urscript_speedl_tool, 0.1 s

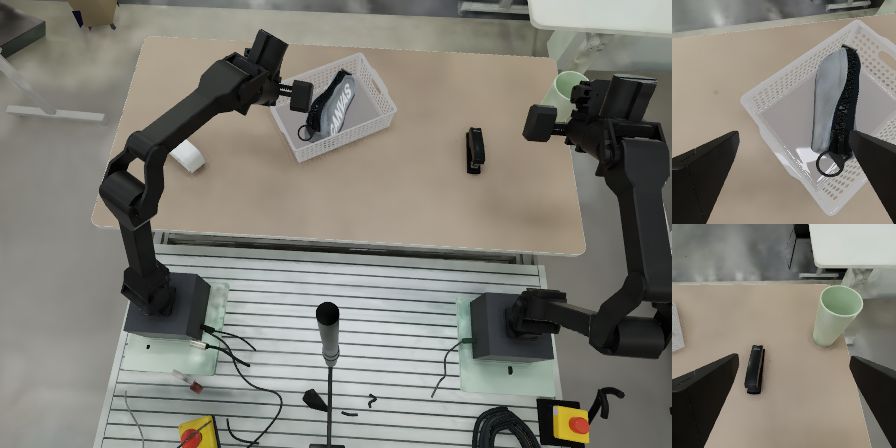R 443 685 493, 5 64 76, 100 2 -8, 86. L -127 780 627, 16 79 60, 97 -2 -23, 86. Camera 965, 1 93 37, 100 -1 0

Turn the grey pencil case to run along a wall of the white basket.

speedl(in_tool([0.000, 0.000, 0.000, 0.00, 0.00, 0.00]), a=5) # right
rq_move(1) # right
speedl(in_tool([-0.066, 0.216, 0.101, -0.02, -0.10, 0.15]), a=5) # left
rq_move(0) # left
